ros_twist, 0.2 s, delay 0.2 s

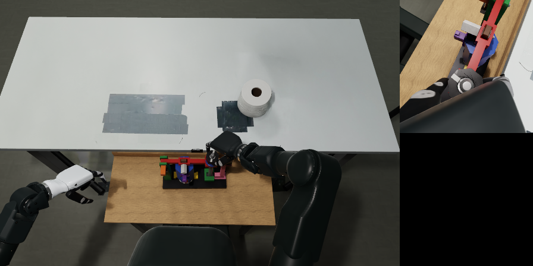R 468 -58 156, -18 50 -85, 90 44 7, 44, tips -16 81 195, -9 138 188, -19 101 133, -40 110 125, -61 122 120. L 324 311 175, -34 -70 -63, 90 -45 2, 63, tips 62 75 159, 54 169 157, 50 112 118, 72 114 107, 94 120 97. Camera 77 -37 1145, 44 2 -90, 5 -100 0

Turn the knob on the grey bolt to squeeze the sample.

right_twist: {linear: {x: -0.005, y: 0.009, z: 0.004}, angular: {x: 0.01, y: 0.02, z: -0.74}}
right_gripper: {position: 0.024}
right_thumb: {thumb_x: 0.000, thumb_y: 0.000, thumb_z: 0.000}
right_index: {index_x: 0.000, index_y: 0.000, index_z: 0.000}
right_middle: {middle_x: 0.000, middle_y: 0.000, middle_z: 0.000}
right_ring: {ring_x: 0.000, ring_y: 0.000, ring_z: 0.000}
right_little: {little_x: 0.000, little_y: 0.000, little_z: 0.000}
left_twist: {linear: {x: 0.000, y: 0.000, z: 0.000}, angular: {x: 0.00, y: 0.00, z: 0.00}}
left_gripper: {position: 0.065}
left_thumb: {thumb_x: 0.000, thumb_y: 0.000, thumb_z: 0.000}
left_index: {index_x: 0.000, index_y: 0.000, index_z: 0.000}
left_middle: {middle_x: 0.000, middle_y: 0.000, middle_z: 0.000}
left_ring: {ring_x: 0.000, ring_y: 0.000, ring_z: 0.000}
left_little: {little_x: 0.000, little_y: 0.000, little_z: 0.000}
